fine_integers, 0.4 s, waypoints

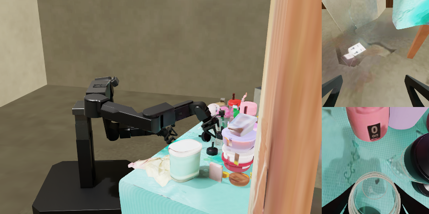R 780 -330 60, 54 -26 -80, -44 -90 0, 57. L 616 261 -244, 86 8 -50, 0 -99 -15, 99. Base. Camera 399 -2004 832, 4 94 -34, 100 -4 0
77953,-33017,5975,27782,-6475,9261,5664,61626,26091,-24423,-26116,1121,-14947,9936,0,0,0

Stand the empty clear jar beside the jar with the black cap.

77954,-33017,5974,27782,-6475,9261,7404,61623,26090,-24427,-26117,1121,-14947,9936,-10,-4,-5
